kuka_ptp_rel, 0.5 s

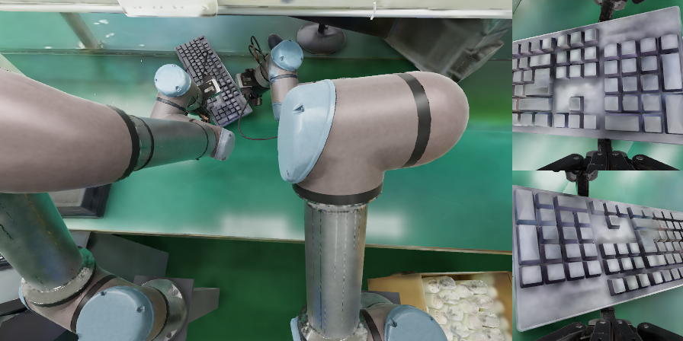R joints 100 -47 93 -159 -68 83, 701 93 29, 31 42 -85, 85 28 45, 0. L joints 71 -63 120 -169 -84 -136, 618 232 25, 38 0 -92, -81 -49 -33, 0. Camera 78 -1 768, 40 5 -91, 6 -100 -3

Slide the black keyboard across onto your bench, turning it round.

R: PTP_REL {A1 -0.78, A2 -1.00, A3 1.35, A4 1.60, A5 1.86, A6 -5.11}
R: GRIP(0.0)
L: PTP_REL {A1 -3.02, A2 -1.94, A3 2.98, A4 0.22, A5 2.76, A6 -7.19}
